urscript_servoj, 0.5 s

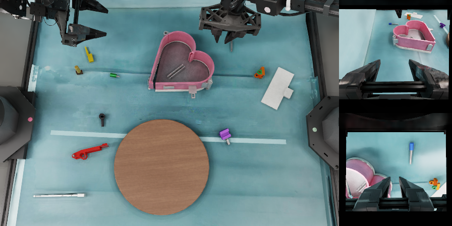R joints -36 19 9 2 62 55, 246 -131 76, -2 3 -100, -6 -100 -3, 19. L joints 74 13 47 82 -68 -30, 266 193 104, 1 -96 -27, -100 -1 -1, 64. Camera -184 37 815, 27 -3 -96, 2 -100 4
servoj([-0.6297, 0.3287, 0.1554, 0.0343, 1.0827, 0.9632]) # right
rq_move(180) # right
servoj([1.2866, 0.2228, 0.8283, 1.4370, -1.1938, -0.5205]) # left
rq_move(2) # left

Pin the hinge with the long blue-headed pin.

servoj([-0.6716, 0.2993, 0.2855, -0.0325, 0.9742, 0.9304]) # right
rq_move(0) # left
